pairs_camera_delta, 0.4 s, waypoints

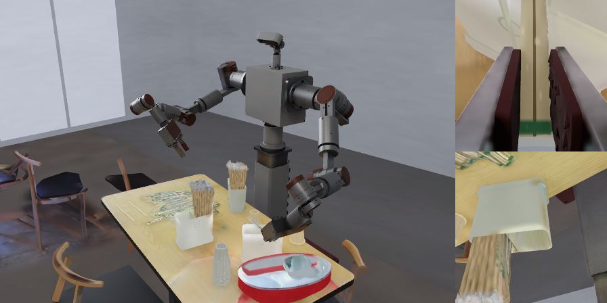R -212 -1 1950, 55 80 24, 11 -35 93, 82. L 162 313 1450, -31 50 81, 89 -15 43, 10. Camera 933, 0 -94 -34

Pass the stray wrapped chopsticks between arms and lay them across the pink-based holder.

R: position x=+0 y=+0 z=+0 rotation rx=+0.0 ry=+0.0 rz=+0.0 grip=+1 | L: position x=+0 y=+4 z=+1 rotation rx=+0.1 ry=+0.3 rz=-0.3 grip=-10
